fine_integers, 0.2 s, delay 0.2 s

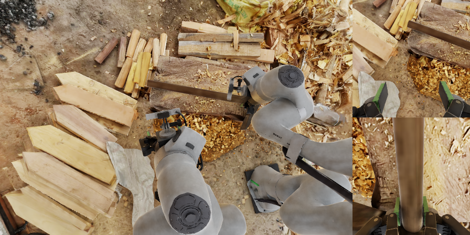R 393 -122 163, -3 -2 -100, 92 -38 -2, 35. L 343 251 378, 44 0 -90, 1 -100 1, 88. Camera 328 275 1031, 7 -11 -99, -23 -97 9
39262,-12248,16285,26075,17469,-595,3522,34322,25053,37758,30541,148,7088,8760

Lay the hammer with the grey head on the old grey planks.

39539,-12044,18886,26160,17358,10,11,34322,25053,37759,30542,147,7088,8760
